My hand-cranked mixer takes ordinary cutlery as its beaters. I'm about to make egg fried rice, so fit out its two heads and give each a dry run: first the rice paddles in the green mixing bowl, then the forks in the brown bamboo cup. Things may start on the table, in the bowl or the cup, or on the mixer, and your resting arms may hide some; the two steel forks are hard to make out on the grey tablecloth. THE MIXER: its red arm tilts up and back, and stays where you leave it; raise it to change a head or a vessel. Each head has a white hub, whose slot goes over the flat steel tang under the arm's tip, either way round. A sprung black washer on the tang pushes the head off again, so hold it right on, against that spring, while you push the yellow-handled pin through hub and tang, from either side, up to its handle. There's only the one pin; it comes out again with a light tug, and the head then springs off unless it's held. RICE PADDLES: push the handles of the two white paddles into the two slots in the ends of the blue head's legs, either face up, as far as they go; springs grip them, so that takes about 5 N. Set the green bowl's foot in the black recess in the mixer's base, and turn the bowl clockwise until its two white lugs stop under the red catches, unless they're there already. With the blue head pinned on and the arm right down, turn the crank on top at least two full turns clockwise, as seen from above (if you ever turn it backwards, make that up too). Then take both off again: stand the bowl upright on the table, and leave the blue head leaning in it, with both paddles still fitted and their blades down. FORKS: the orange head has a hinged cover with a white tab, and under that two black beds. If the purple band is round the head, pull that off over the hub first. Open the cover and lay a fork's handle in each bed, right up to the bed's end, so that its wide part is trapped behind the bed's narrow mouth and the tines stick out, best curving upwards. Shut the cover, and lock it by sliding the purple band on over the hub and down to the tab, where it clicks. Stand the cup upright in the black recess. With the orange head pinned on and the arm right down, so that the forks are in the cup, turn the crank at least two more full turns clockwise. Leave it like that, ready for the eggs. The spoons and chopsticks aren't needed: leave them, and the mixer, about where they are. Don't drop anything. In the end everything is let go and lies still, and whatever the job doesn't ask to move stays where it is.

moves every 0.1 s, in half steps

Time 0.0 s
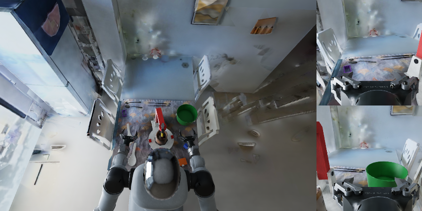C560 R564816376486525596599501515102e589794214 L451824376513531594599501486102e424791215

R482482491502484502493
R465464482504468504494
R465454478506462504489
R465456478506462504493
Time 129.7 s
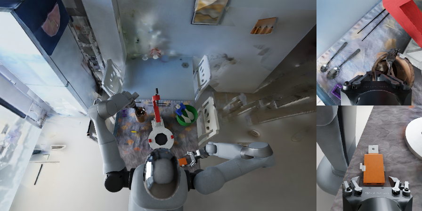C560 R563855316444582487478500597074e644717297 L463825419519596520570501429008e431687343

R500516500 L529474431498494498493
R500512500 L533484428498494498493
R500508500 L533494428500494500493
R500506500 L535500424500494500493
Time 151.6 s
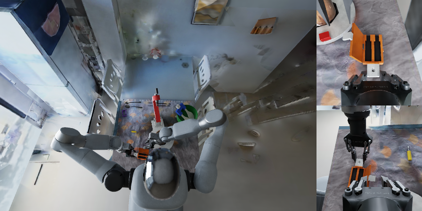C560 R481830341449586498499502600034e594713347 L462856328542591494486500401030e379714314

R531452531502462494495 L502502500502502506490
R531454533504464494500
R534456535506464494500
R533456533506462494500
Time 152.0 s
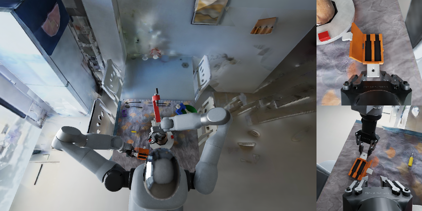C560 R488821346454588485471501596030e592700344 L462857328540591494485500401030e380714315

R540458536510464492500
R542460538512464489500
R546464538511464487500e495470486
R546468540511464487500e498480490
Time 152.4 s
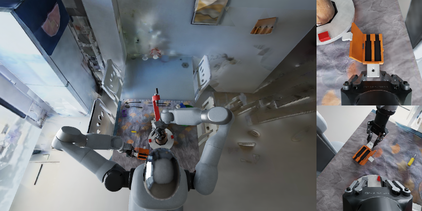C560 R498814352467592480445498584030e590692341 L462857328540591494485500401030e380714315

R544476538508466490495
R546484542505466488495
R550498542503466486495
R550506544501464484500
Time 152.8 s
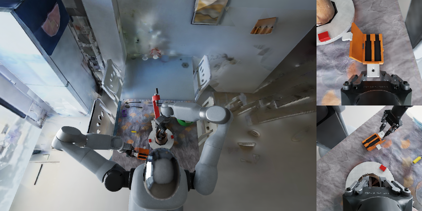C560 R508811359481595476425502566025e587690341 L462857328540591494485500401030e380714315

R550518542499466482500e477532523
R544526536497468484500e483546527
R521520519498482492500
R504526504500492498500
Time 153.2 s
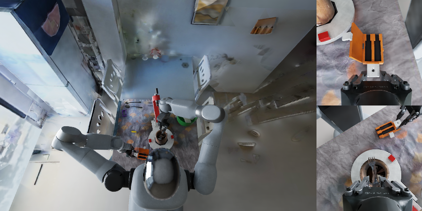C560 R515815365494596473415510552025e584696345 L462857328540591494485500401030e380714315

R500534494
R501540488498496498500e509544516
R502532490e513544513
R496524490
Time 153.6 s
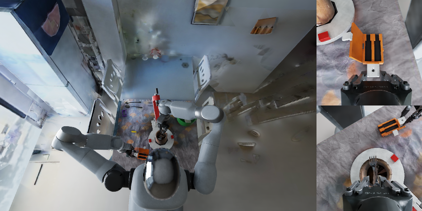C560 R516821364496596473414511550025e585701347 L462857328540591494485500401030e380714315

R500518494
R500516496500498500500
R502518494e508528508
R500518492e510534508
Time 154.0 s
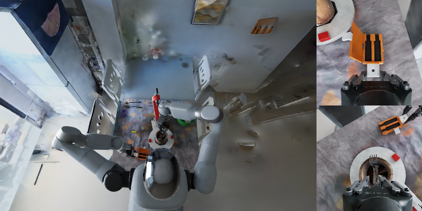C560 R516824364497596473414511549025e585704348 L462857328540591494485500401030e380714315

R498518490
R498510494
R498504496
hold
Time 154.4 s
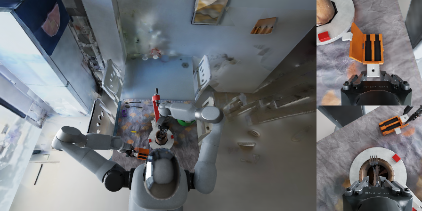C560 R516826363496596473414511549025e586707348 L462857328540591494485500401030e380714315

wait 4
R496506496500490496500
R494512494502480494500
R490514492502476494500
R494512494502478494500e478520511
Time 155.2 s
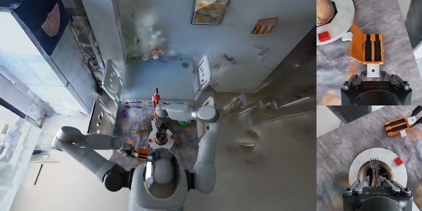C560 R515828362502596473409513539025e582707350 L462857328540591494485500401030e380714315

R498520494502486496500e492528508
R496526490
R500526492498500500495
R502522492498500500495
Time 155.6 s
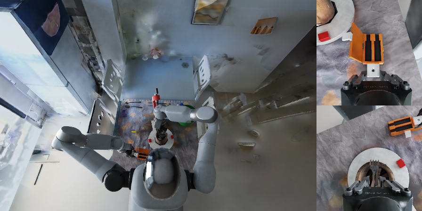C560 R515832361505596474407514534022e581712351 L462857328540591494485500401030e380714315

R502518496
R502514496e510526502
R502508498500500500479e510522502
R500502496500502500479
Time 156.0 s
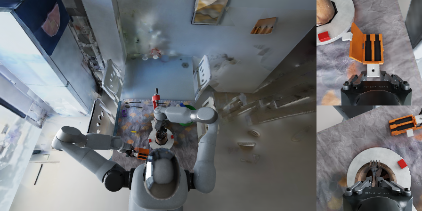C560 R515835360505596474407514534010e582716351 L462857328540591494485500401030e380714315

R500498500500500500488
R500498500500498500493
R500500502500500500493
R500500502500500500493
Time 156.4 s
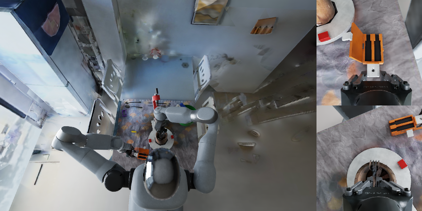C560 R515835360505596474407514534008e582715351 L462857328540591494485500401030e380714315

R498484496
R496470490
R493452484
R493444478
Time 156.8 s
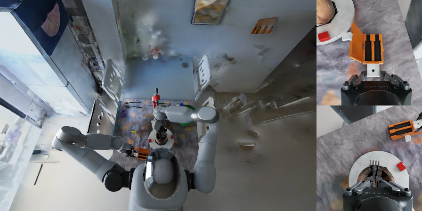C560 R514828358505596474407514534008e583712350 L462857328540591494485500401030e380714315

R491436476
R491432474
R489430474
R489432474
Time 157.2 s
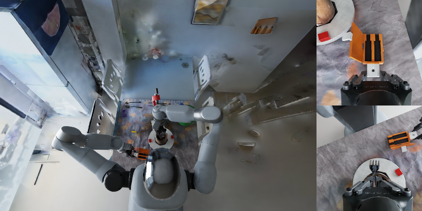C560 R512817353505596474407514534008e584705348 L462857328540591494485500401030e380714315

R491432474
R493432474
R495458486e497462486
R498484496e494476492
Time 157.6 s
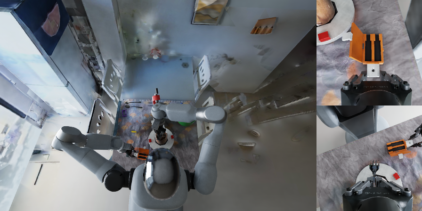C560 R510805349504596474407514534008e586697345 L462857328540591494485500401030e380714315

hold
hold
hold
R504502492506486504493
R505504488512472509493
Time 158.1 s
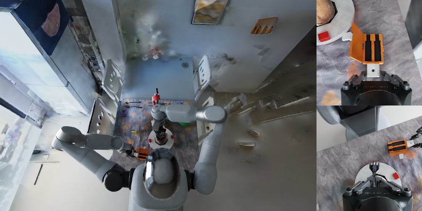C560 R511805348504597477405511528008e586696344 L462857328540591494485500401030e380714315

R509504482513466513493
R509504480513466513493
R509504480513466513493
R507502480513466513493
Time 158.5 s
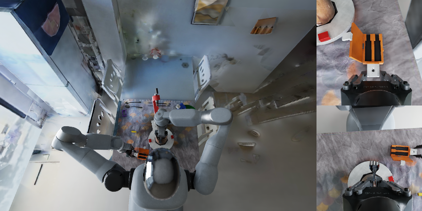C560 R512807345499599488400500504008e592694341 L462857328540591494485500401030e380714315

R507502480513468513493
R505504480513468513493
R501506478515466513493
R499506478515466515493
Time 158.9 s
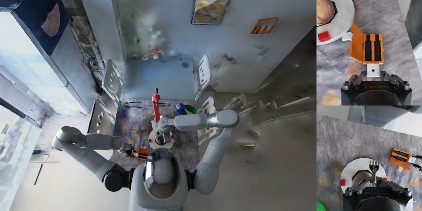C560 R512808343491600497403491480008e600695338 L462857328540591494485500401030e380714315

R495508474515468515493
R491510474515470515493
R487516469513468515493
R485518471513468515492
